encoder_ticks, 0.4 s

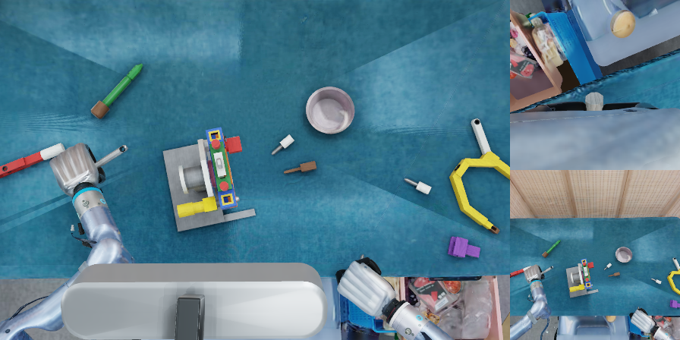R joints -31 -99 64 -88 -47 -52 -154, 190 -257 36, 11 -4 -99, 37 93 0, 17, tips -14 95 110, -33 107 139, -35 76 91, -47 74 74, -61 70 60. L joints -21 -113 -53 -93 -154 -78 -93, 421 319 62, 26 -26 -93, 84 54 8, 13, tips 7 97 111, 29 106 142, 31 83 91, 43 84 73, 56 79 58. Camera 235 -33 1152, 16 0 -99, 1 -100 0
1696,925,2773,1049,1518,1452,296,17,-14,95,110,-33,107,139,-35,76,91,-47,74,74,-61,70,60,1805,757,1441,989,301,1156,985,13,7,97,111,29,106,142,31,83,91,43,84,73,56,79,58

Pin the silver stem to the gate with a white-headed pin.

1697,925,2775,1050,1519,1453,296,0,-14,95,111,-33,107,139,-35,76,91,-47,74,74,-61,70,60,2011,750,1657,755,649,1153,729,0,7,97,111,29,106,142,31,83,91,43,84,73,56,79,58
